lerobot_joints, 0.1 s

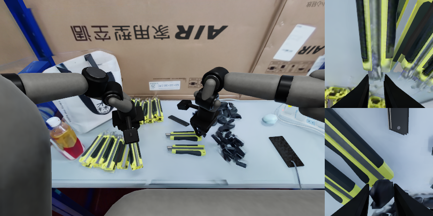R joints -56 30 -69 -92 71 76 9, 438 -94 40, -3 0 -100, 77 -64 -2, 32. L joints -57 58 -71 -105 -37 -32 -62, 420 170 62, -1 -1 -100, -26 97 -1, 18. Torso joints 605. Base. Camera 66 60 550, 70 -1 -72, 0 -100 1
{"right_j1.pos": -55.6, "right_j2.pos": 30.2, "right_j3.pos": -68.7, "right_j4.pos": -91.8, "right_j5.pos": 71.0, "right_j6.pos": 75.6, "right_j7.pos": 8.9, "right_grip.pos": 35, "left_j1.pos": -57.1, "left_j2.pos": 57.9, "left_j3.pos": -70.8, "left_j4.pos": -104.8, "left_j5.pos": -37.3, "left_j6.pos": -32.1, "left_j7.pos": -62.2, "left_grip.pos": 20, "t1.pos": 604.5, "forward.pos": 0.0, "left.pos": 0.0, "turn_left.pos": 0.0}

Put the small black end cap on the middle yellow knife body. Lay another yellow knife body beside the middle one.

{"right_j1.pos": -59.2, "right_j2.pos": 30.0, "right_j3.pos": -75.8, "right_j4.pos": -93.0, "right_j5.pos": 84.7, "right_j6.pos": 69.4, "right_j7.pos": 19.4, "right_grip.pos": 0, "left_j1.pos": -57.2, "left_j2.pos": 59.5, "left_j3.pos": -72.6, "left_j4.pos": -108.4, "left_j5.pos": -35.1, "left_j6.pos": -24.8, "left_j7.pos": -63.2, "left_grip.pos": 0, "t1.pos": 604.5, "forward.pos": -0.2, "left.pos": -0.2, "turn_left.pos": 0.0}
